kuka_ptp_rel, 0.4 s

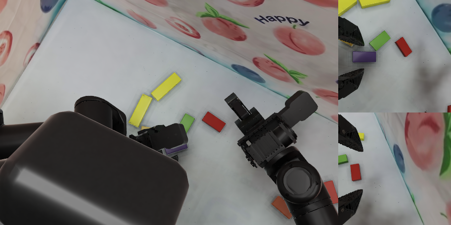R joints -13 -48 48 -111 -111 14 -53, 368 -139 132, 35 23 -91, -30 -89 -34, 81. L joints 2 26 -53 -115 33 60 27, 217 -19 54, 33 -32 -89, -69 -72 0, 52. Camera 123 -61 1168, 15 8 -99, 47 -88 0

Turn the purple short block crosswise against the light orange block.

R: GRIP(80.3)
L: PTP_REL {A1 -0.88, A2 -0.61, A3 -2.08, A4 6.55, A5 -2.67, A6 -5.77, A7 -2.76}
L: GRIP(53.7)
